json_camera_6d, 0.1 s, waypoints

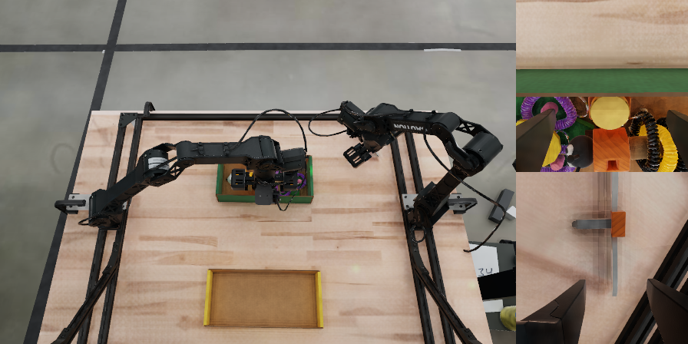R 375 -74 1124, 33 18 92, 78 -61 -16, 43. L 20 50 1058, 3 41 91, -100 -1 3, 79. Camera 1047, -1 -41 -91
{"right": {"position": [0.375, -0.074, 1.124], "rotation": [-0.536, -0.770, 0.346, 0.776, -0.611, -0.158], "gripper": 0.043}, "left": {"position": [0.020, 0.050, 1.058], "rotation": [-0.024, 0.912, -0.410, -0.999, -0.012, 0.033], "gripper": 0.079}}

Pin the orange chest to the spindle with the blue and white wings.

{"right": {"position": [0.379, -0.072, 1.136], "rotation": [-0.521, -0.775, 0.357, 0.783, -0.601, -0.161], "gripper": 0.019}, "left": {"position": [0.020, 0.051, 1.058], "rotation": [-0.023, 0.908, -0.418, -1.000, -0.012, 0.029], "gripper": 0.080}}
